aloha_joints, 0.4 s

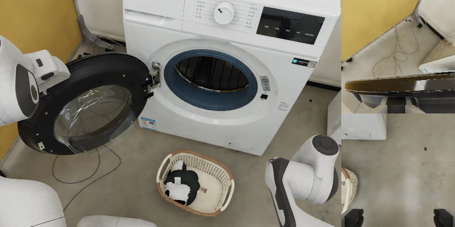R joints -1 -39 -1 -159 -1 120 44, 325 -262 310, 0 0 -100, -1 -100 0, 78. L joints 9 -39 24 -109 10 88 33, 264 521 641, 25 6 -97, 67 -73 13, 0. Camera -132 51 1393, 49 12 -87, 25 -97 0
[0.152, -0.682, 0.412, -1.905, 0.182, 1.528, 0.568, 0.00, -0.018, -0.686, -0.014, -2.776, -0.018, 2.092, 0.775, 1.00]

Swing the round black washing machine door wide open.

[0.071, -0.386, 0.593, -1.702, 0.026, 1.677, 0.650, 0.00, -0.018, -0.686, -0.014, -2.776, -0.018, 2.092, 0.775, 1.00]
